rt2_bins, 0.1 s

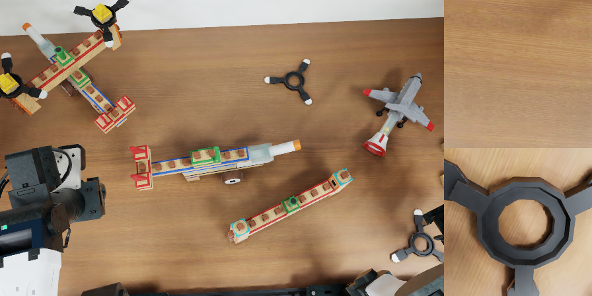R 110 -435 83, 1 0 -100, -92 -39 -1, 82. L 216 282 208, 42 5 -91, 11 -99 0, 55. Camera 30 27 893, 36 -1 -93, -5 -100 -1

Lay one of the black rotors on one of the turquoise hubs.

0 127 131 122 131 130 129 36 128 128 128 128 128 128 107
